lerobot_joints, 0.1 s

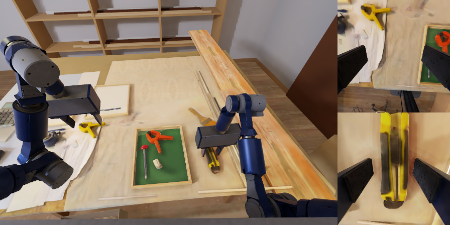R joints -67 108 86 -98 -17 117 -5, 490 -180 24, 8 2 -100, 11 -99 -1, 60. L joints -134 -97 122 -118 -12 147 -50, 498 291 220, 27 5 -96, 15 -99 -1, 85. Torso joints 682. Base. Head 0 46. Camera 117 -3 640, 71 0 -70, 0 -100 -1
{"right_j1.pos": -67.1, "right_j2.pos": 107.8, "right_j3.pos": 86.1, "right_j4.pos": -98.1, "right_j5.pos": -16.5, "right_j6.pos": 117.0, "right_j7.pos": -4.7, "right_grip.pos": 70, "left_j1.pos": -133.9, "left_j2.pos": -97.4, "left_j3.pos": 122.4, "left_j4.pos": -118.1, "left_j5.pos": -12.4, "left_j6.pos": 146.5, "left_j7.pos": -50.1, "left_grip.pos": 99, "t1.pos": 681.7, "forward.pos": 0.0, "left.pos": 0.0, "turn_left.pos": 0.0, "pan.pos": 0.0, "tilt.pos": 46.0}

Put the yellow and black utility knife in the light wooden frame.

{"right_j1.pos": -67.5, "right_j2.pos": 107.7, "right_j3.pos": 86.1, "right_j4.pos": -97.9, "right_j5.pos": -16.4, "right_j6.pos": 115.9, "right_j7.pos": -4.7, "right_grip.pos": 64, "left_j1.pos": -133.9, "left_j2.pos": -97.4, "left_j3.pos": 122.4, "left_j4.pos": -118.1, "left_j5.pos": -12.4, "left_j6.pos": 146.5, "left_j7.pos": -50.1, "left_grip.pos": 100, "t1.pos": 681.7, "forward.pos": 0.0, "left.pos": 0.0, "turn_left.pos": 0.0, "pan.pos": 0.0, "tilt.pos": 45.9}
